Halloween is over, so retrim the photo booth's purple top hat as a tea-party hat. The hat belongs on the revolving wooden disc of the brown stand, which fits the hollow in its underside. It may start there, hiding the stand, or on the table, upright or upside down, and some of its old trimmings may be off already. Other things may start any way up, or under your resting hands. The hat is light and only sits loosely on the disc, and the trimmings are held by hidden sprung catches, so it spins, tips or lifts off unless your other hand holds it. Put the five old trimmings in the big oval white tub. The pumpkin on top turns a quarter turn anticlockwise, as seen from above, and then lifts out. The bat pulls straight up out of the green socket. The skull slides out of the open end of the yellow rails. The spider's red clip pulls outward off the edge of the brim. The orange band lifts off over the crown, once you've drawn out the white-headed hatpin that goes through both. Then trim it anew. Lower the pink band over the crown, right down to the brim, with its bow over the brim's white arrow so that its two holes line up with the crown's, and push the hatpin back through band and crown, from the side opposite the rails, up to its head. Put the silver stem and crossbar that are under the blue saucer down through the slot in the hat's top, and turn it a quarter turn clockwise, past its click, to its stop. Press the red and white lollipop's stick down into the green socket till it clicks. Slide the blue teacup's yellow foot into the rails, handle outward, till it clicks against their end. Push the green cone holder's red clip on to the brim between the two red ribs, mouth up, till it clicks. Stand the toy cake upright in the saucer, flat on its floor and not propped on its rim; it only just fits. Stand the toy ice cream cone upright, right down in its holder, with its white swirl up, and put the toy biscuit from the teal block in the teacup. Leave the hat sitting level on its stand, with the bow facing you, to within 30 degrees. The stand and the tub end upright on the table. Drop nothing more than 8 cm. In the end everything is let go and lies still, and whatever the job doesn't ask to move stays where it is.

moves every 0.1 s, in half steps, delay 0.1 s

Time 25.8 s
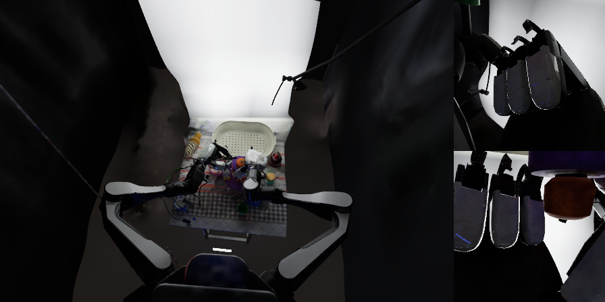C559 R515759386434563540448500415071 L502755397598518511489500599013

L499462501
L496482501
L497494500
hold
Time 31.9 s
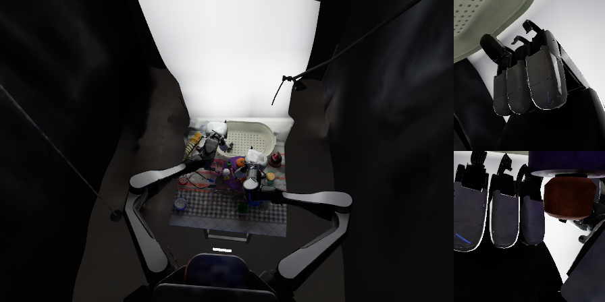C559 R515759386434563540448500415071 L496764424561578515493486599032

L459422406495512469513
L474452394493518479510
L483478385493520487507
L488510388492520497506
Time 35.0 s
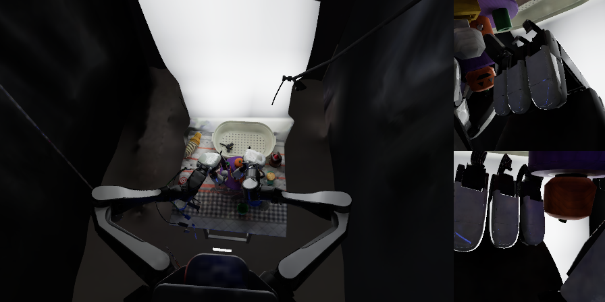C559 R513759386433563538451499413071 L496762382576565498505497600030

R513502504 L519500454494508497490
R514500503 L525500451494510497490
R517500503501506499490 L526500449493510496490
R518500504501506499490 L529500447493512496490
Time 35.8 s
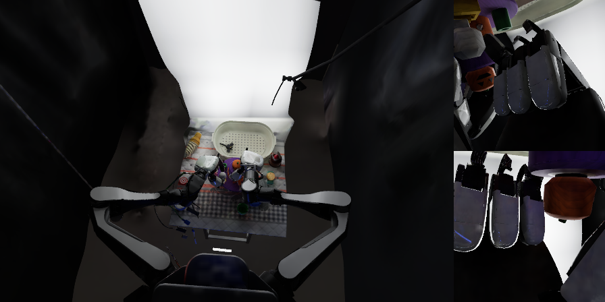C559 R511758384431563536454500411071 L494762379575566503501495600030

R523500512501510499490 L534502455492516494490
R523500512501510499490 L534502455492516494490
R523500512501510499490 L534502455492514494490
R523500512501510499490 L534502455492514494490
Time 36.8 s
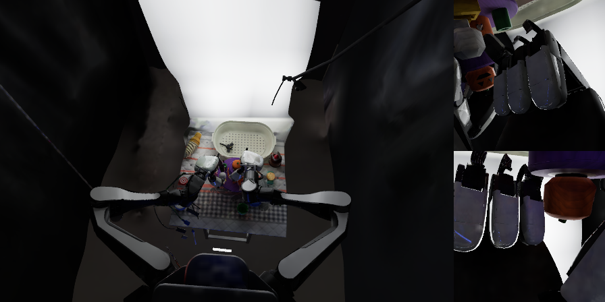C559 R511759384431563536453500412071 L494762379575566503501495600030

R500500500500500500490 L500500500500500500490
hold
R504500501 L507500493
R504500501 L506500492
R504500504 L509500489496502499490
R506500506 L510500487494504497490
R507500507 L511500486492504497490
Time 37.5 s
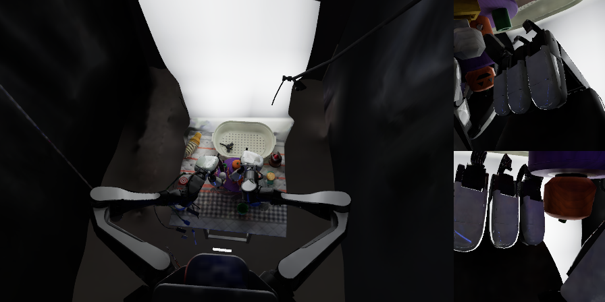C559 R510759384431563536454500411071 L494762379575566503501495600030

R508500509 L511500483492504497490
R508500511 L514500480490504496490
R508500511 L516500479490504496490
R510500513 L517500478489504497490
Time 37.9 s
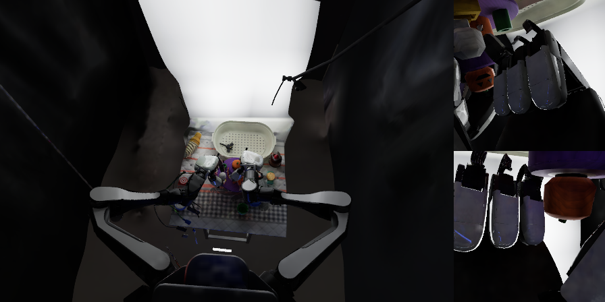C559 R510759384431564535454500411071 L494762379575566502500498600030

R511500514 L520500475487506496490
R511500511 L519500476490506496490
R511500509 L511500486497504497490
R510500507 L511500486497504497490
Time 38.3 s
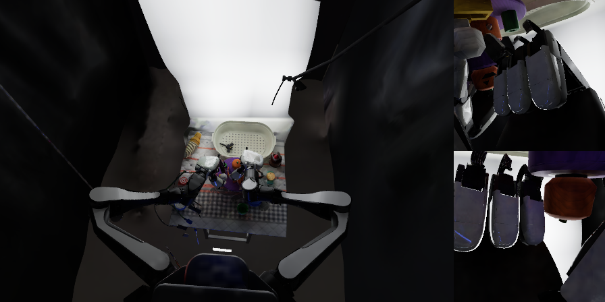C559 R510759385431563535454499411071 L495762377576565498500502600030

R510500507 L511500486497504497490
R510500507 L511500486497504497490
R510500507 L511500486497504497490
R510500507 L511500486497504497490
R510500507 L511500486496504499490
R510500507 L511500486496504499490
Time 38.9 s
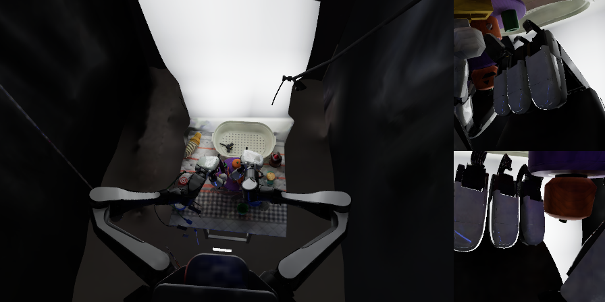C559 R510759385431563535454499411071 L495762377576565499500502600030

R510500507 L511500486497504497490
R508500506 L510500487497504497490
R508500506 L510500487497504497490
R508500506 L510500487497504497490
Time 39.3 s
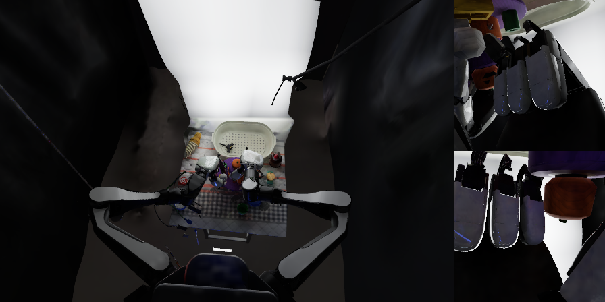C559 R511759385431563535454499411071 L495762377576565499500502600030

R508500506 L512500480
R508500506 L514500472
R508500506 L516500468
R508500506 L514500469499506499490
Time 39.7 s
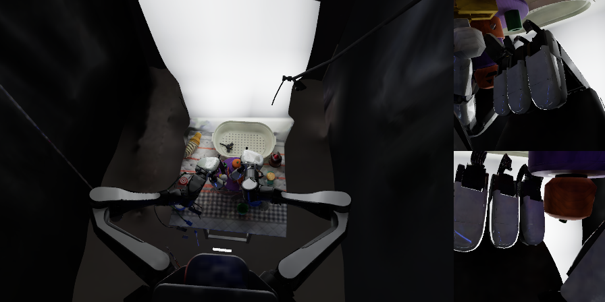C559 R511759385431563535454499411071 L495762376576565499500502600030

R508500506 L513500473
R508500506 L514500472
R508500506 L513500473
R508500503 L507500482
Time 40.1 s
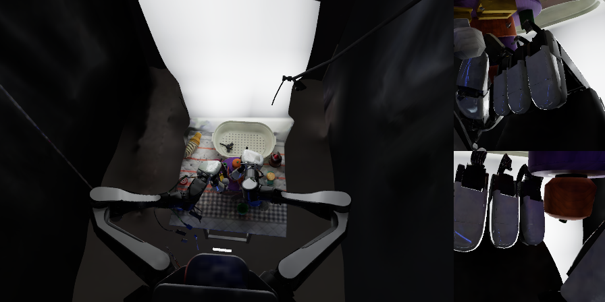C559 R511759385431563535454499411071 L497762372577564496502503600030

R506500503 L503500489
R506500503 L501500493
R507500501 L501498496
R507500501
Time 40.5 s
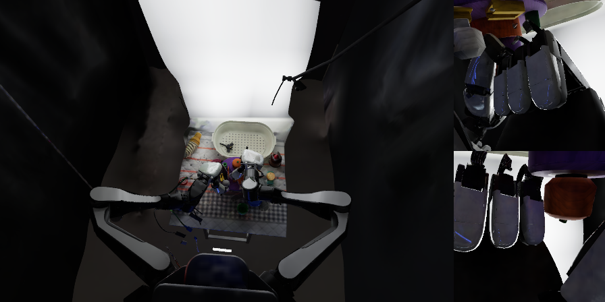C559 R511759385431563535454499411071 L497763370577564496503503600029

R506500503
R506500503
R507500501
R507500501
R507500501
R507500501
R507500501
R504500501
R504500501
R504500501500502500527 L500502500
R504500501500502500527
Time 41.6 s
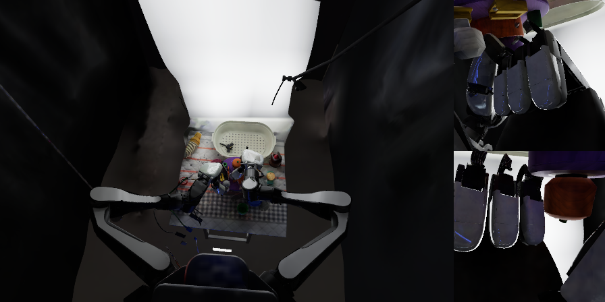C559 R511759386431563536453499411071 L498763369577564496503503600029

R518488493501502499522
R526472483500498500512
R527462476500498500508 L500472500
R521458476501496504506 L499444501
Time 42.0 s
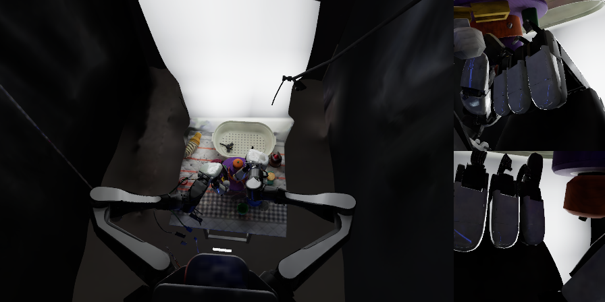C559 R518757385434565538450500413086 L498762369576564495503504600029

R502474479500494506505 L503412520511504500490
R487488484499494504500 L501400538523508503490
R480496488500494503500 L505402565532510505490
R473496490500492503500 L508408582538510505490
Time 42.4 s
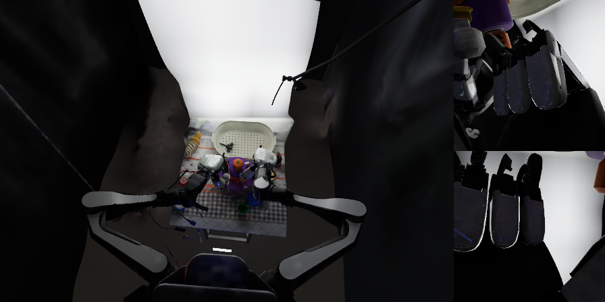C559 R524753384436565541448501415087 L498748373573568498508494600029

R472496488500492503500 L512422598540510509490
R473496490499492504500 L516432605539510512490
R473496490499492504500 L526448609538512513490
R475496491500492503500 L530458611538512516490
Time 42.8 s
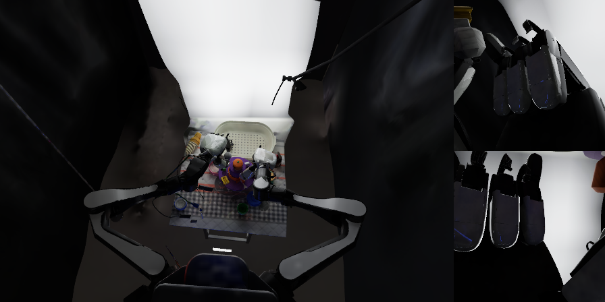C559 R524753384435565540448501415087 L500734391568572512517469594029

R476496490500492503500 L536482614535512522490
R476498490500492503500 L543500615532512524490
R476496490500492503500 L547532605524510527490
R475496488499492504500 L550560597519510531490
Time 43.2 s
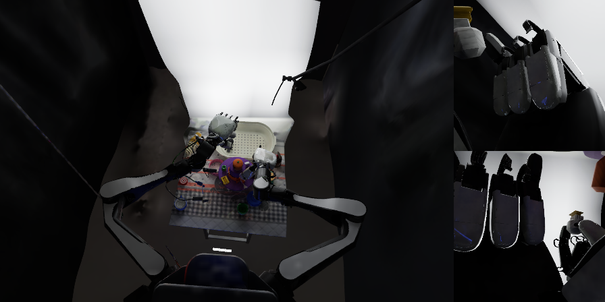C559 R524753384435565540448501415087 L505730413559577526529450582029

R473496490500492506500 L549588575511508531490
R473496490500492503500 L545602563507508533490
R476498490500492503500 L535614544503506528490
R476496490500492503500 L527620536501504527490
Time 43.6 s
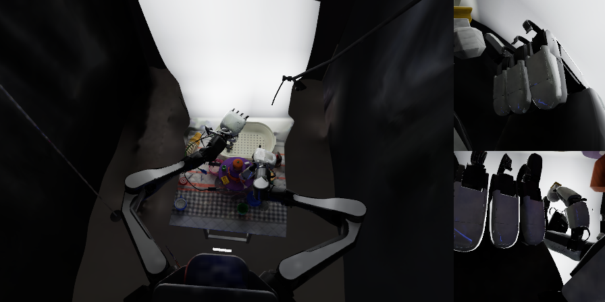C559 R523753384435565540448501414087 L511745428544585530543451576029

R476496490500492503500 L515616521498502521490
R473496490499492504500 L510610513497500517490
R473496490499492504500 L507590507498500510490
R476496490500492503500 L506576503
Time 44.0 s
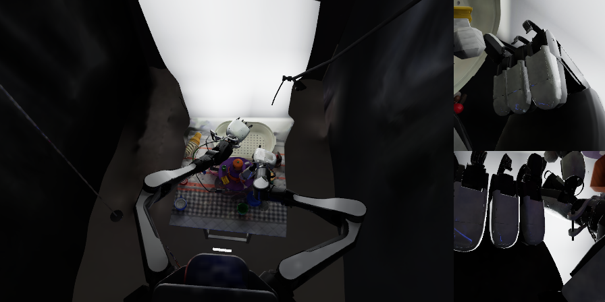C559 R523753384435565540448501414087 L514766432533590528550458576029

R476496490500494503500 L504542501
R476498490500494503500 L501516501
R473498490499492504500 L501502501500500500523
R473496490499492504500 L501496504500500500523
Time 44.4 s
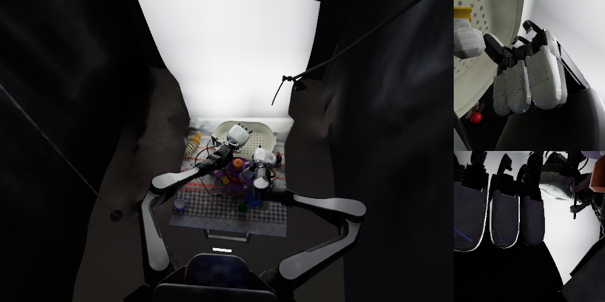C559 R523753384435565540448501414087 L514775431532591527551459576029

R475496491501492504500 L501496504501500501518
R476496490501492504500 L503496503503500500510
R476496490500492503500 L503498500500500500508
R475498488499492504500 L503498500500500500506
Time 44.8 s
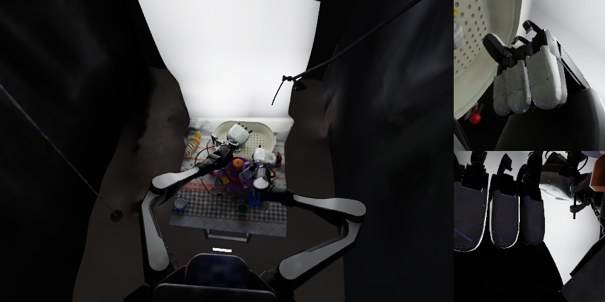C559 R523753384435564540448501414087 L514774432532591528551459576039

R476498490499494504500 L501498501500500500505
R476496490500492503500 L501498501500500500505
R475496491500492503500 L501498501500500500505
R475496491500492503500 L503498500500500500505
R476496490499494504500 L501498501500500500505
R476498490499494504500 L501498501500500500505
R476498490500492503500 L503498500500500500505
R476496490500492503500
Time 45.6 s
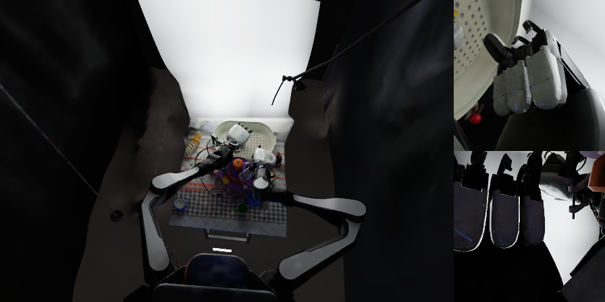C559 R523753384435564540449501414087 L514774432531591528551459576040

R476496490500492503500
R476496490500492503500
R475496491499492504500
R475496491499492504500
R476496490500494503500
R476496490500494503500
R476498490500492503500
R475498491500492503500
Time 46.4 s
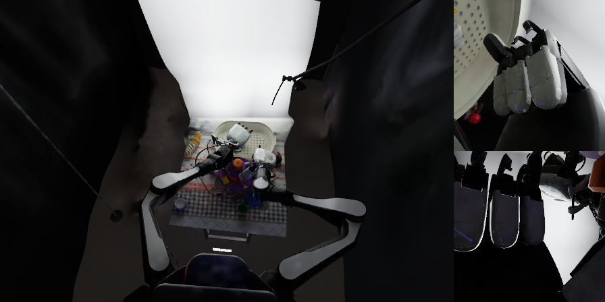C559 R523753384435565540449501414087 L514774432531591528551459576041

R475496491499492504500
R476496490499492504500 L500472500
R476496490500494503500 L500446500
R476496490500494503500 L493432507490500487500
R475496491500492503500 L479436515482500476500
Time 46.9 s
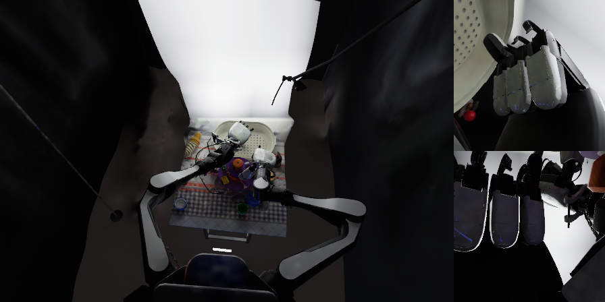C559 R523753384435565540449501414087 L515769431532591527551460576041

R476496490500492503500 L449462519473496470500
R476496490499492504500 L425480523471492470500
R476498490499492504500 L409492510469494469496
R476496493501492504500 L405496498469496466500
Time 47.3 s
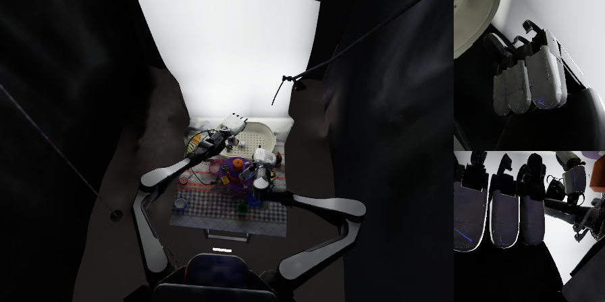C559 R523753384435565540449501414087 L512761432556583507541465584041

R475496491500494503500 L414502464471508470500
R476496490500494503500 L424506434473518473500
R476496490500492503500 L437510413473524481500
R476498490500492503500 L450510400470526487500
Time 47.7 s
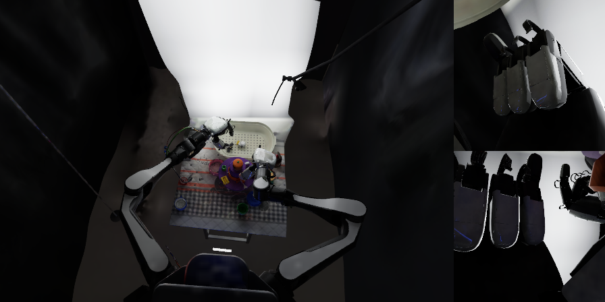C559 R523753384435565540448501414087 L501760425573567488538475589041

R475498491499492504500 L454510408470524493500
R475496491499492504500 L456510415470520495500
R476496490500494503500 L455510437475512500500
R476496490500494503500 L457508453476506501500
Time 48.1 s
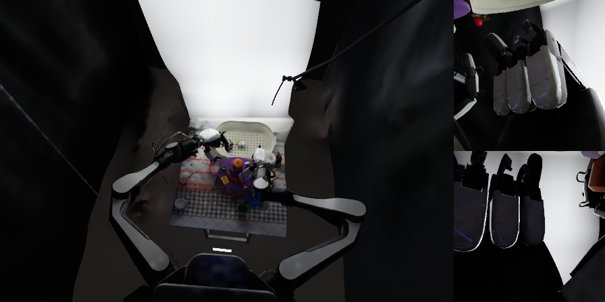C559 R523753384435565540449501414087 L494762404574553459552493585041

R476498490500492503500 L471504476487502501500
R476498490499492504500 L483504491
R476496490499492504500 L493502499
R475496491500492503500 L497502497
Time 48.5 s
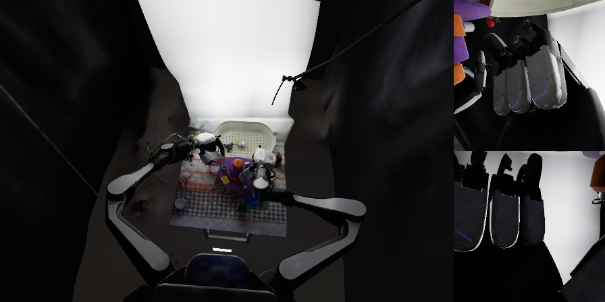C559 R523753384435565540448501414087 L490762400574549454553499585041

R475496491500492503500 L497502497
R476496490500494503500 L497502497
R477496491499494504500 L497502497
R476498490499492504500 L497502497
R475496491501492504500 L496502499
R476496490500492503500
R476496490500492503500
R476498490500492503500
R475498491500494503500
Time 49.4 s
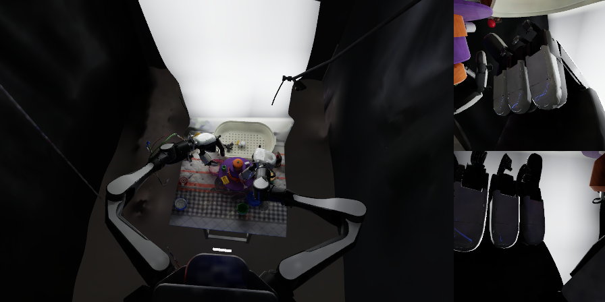C559 R523753384435565540449501414087 L490762400574549454554499584041

R475498491499492504500 L501490504504488496500
R476496490499492504500 L506480509511478492500
R476496490500494503500 L501484493501472493500
R476496490500494503500 L493498479493470496500
R475496491500492503500 L493504479492482500500
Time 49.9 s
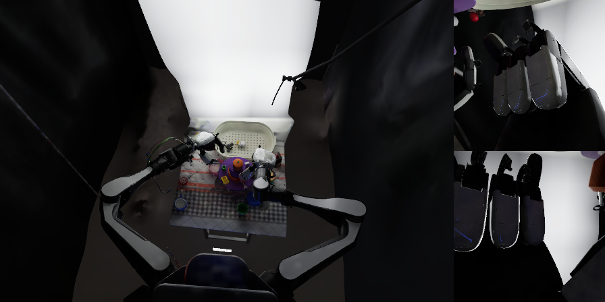C559 R523753384435565540449501414087 L490760402581550469540492591041

R475496491499492504500 L496504476489492500500
R476498490499492504500 L496506484494496503500
R476496490500492503500 L497506486496494501500
R476496490500492503500 L496508484494494503500
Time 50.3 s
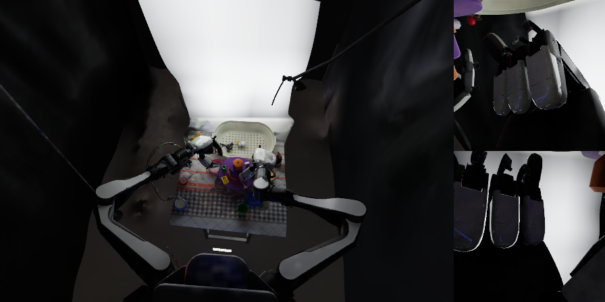C559 R523753384435565540448501414087 L488761399582550472534496594041

R476496490500494503500 L499506482493496501500
R476498490499494504500 L499504484493498501500
R475498491500492506500 L500502492
R476496493500492503500
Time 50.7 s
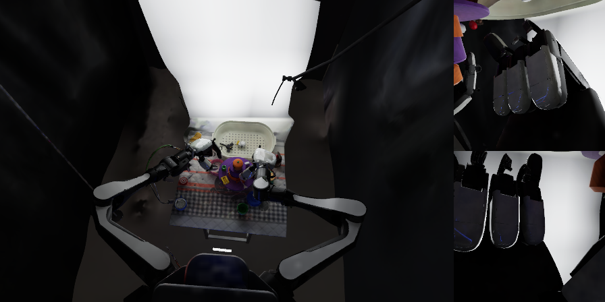C559 R523753384435565540448501414087 L488762396582550473531500595041

R477496491500492503500
R476496490500494503500
R476496490500494503500
R475496491500492503500
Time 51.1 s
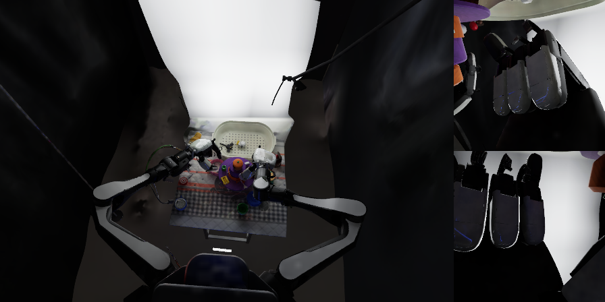C559 R523753384435565540449501414087 L488762396582550472531501595041

R475496491499492504500
R476496490499492504500
R477496491500492503500
R476496490500492503500
R476498490500494503500
R476498490500494503500
R475498491499492504500
R475496491500492506500
R476496490501492504500
R476496490500492503500
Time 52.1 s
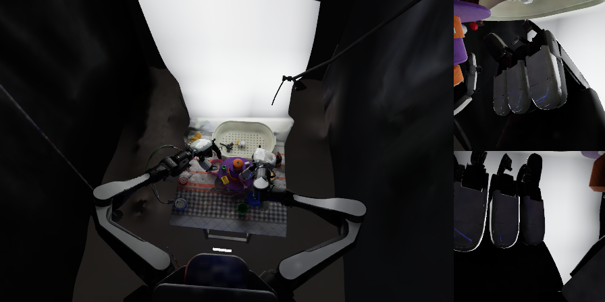C559 R523753384435564540448501414087 L488762396582550472531501595041

R476496490500492503500
R475496491499494504500
R476498490499494504500 L511508494
R475496491500492503500 L521514487
R476496490500492503500 L523512486
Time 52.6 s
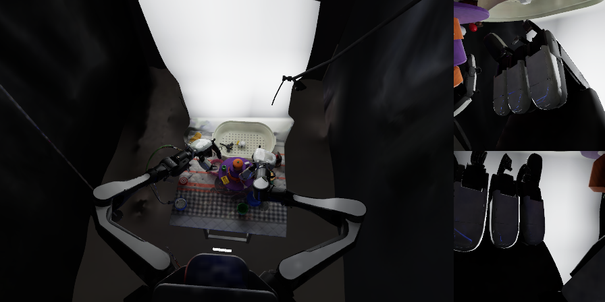C559 R523753384435564540448501414087 L488763396582551474531500595041

R476496490500492503500 L526512483
R476498490500492503500 L523510486
R475498491499492504500 L520510486
R475496491499494504500 L516508490
